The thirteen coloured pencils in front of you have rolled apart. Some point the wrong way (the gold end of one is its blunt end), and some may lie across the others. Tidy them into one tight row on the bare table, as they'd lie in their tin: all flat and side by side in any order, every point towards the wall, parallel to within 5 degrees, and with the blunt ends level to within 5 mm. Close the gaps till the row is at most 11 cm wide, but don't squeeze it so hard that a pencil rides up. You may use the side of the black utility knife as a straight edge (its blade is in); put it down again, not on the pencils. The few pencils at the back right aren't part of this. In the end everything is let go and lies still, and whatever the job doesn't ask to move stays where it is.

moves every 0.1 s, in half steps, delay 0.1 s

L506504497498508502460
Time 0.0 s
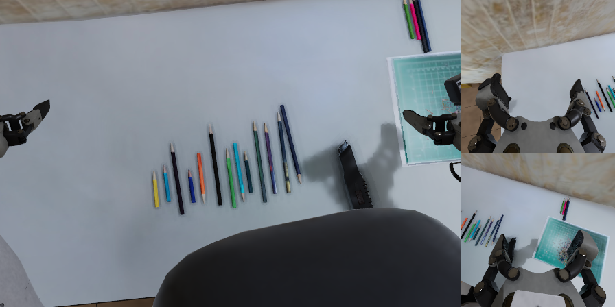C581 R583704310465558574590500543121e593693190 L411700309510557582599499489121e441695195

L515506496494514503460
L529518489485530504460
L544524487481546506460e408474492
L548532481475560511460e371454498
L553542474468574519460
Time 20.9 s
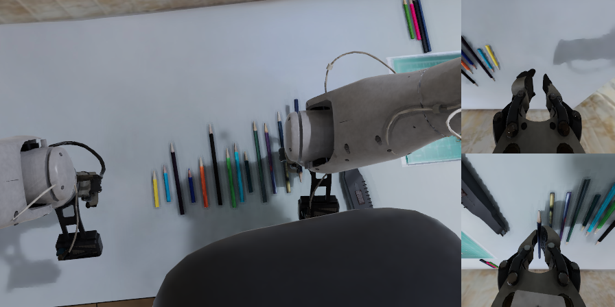C581 R533746287501600499400501503006e578618286 L432735272500600499401500488014e413598250

R494498517500594502495
R492500517500596502495
R494500519500598500495e541546496
R494500517500598500495e541548494
R492502515500600502495
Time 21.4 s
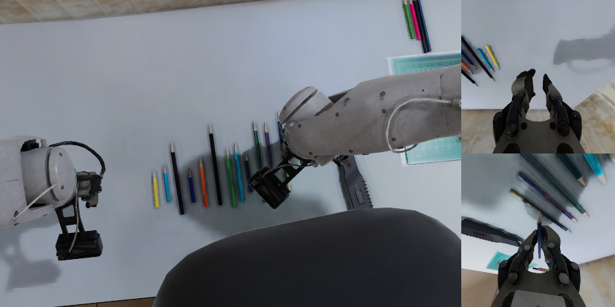C581 R532745292500600500438500578006e587626286 L432735272500600499401500488014e413598250

R494500515500598502495
R496500518500596502495
R496500518500598500495e532550487
R496500518500598500495e532556485
R493500513498598504495
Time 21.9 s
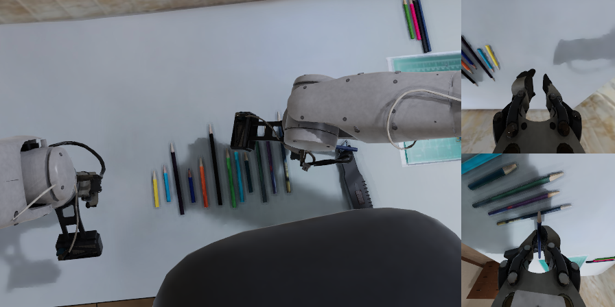C581 R531745296501600501524499597006e593636284 L432735272500600499401500488014e413598250

R494500513498598502495
R496500516500598502495
R494502517500596502495e521560478
R496504516500586502495e517564476
R493508509498580504495
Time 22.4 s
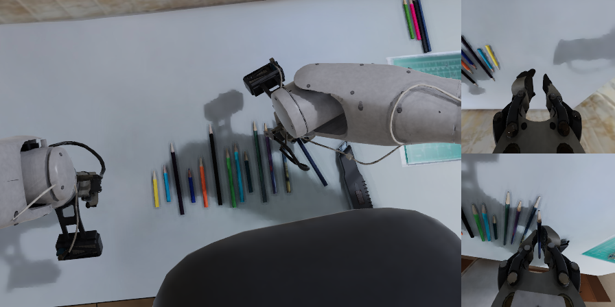C581 R531745301501600501590499543006e598647281 L432735272500600499401500488014e413598250

R495518506498554502495
R503524512502530498495
R503522510504512496495
R503522506
R500518502e483490508
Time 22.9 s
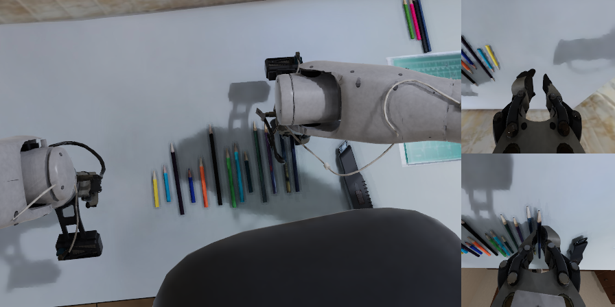C581 R530750302500600501600500508006e596648281 L432735272500600499401500488014e413598250

R500516500e485484508
R501506506
R499500506
R500500504500500500514
R500500504500500500508e489480509
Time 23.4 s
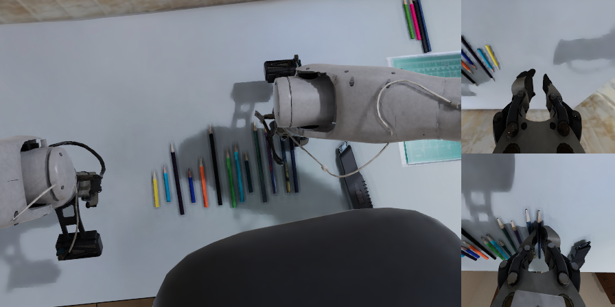C581 R530753301500600500600500509007e593647283 L432735272500600499401500488014e413598250

Re491480507
R502498504
hold
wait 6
R502482502
R502466502
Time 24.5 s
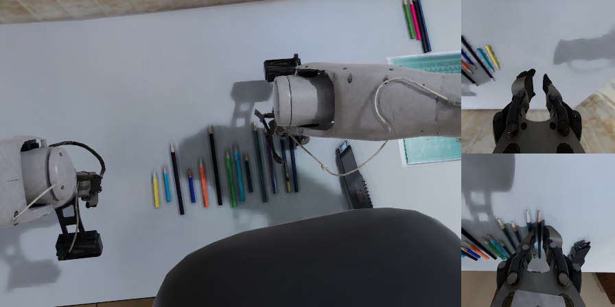C581 R530752302500600500600499509014e592644283 L432735272500600499401500488014e413598250

R509456495
R516456486500498502500
R534468466500494502540e537452494
R552480449500492502540e545450489
R576490434500488498534
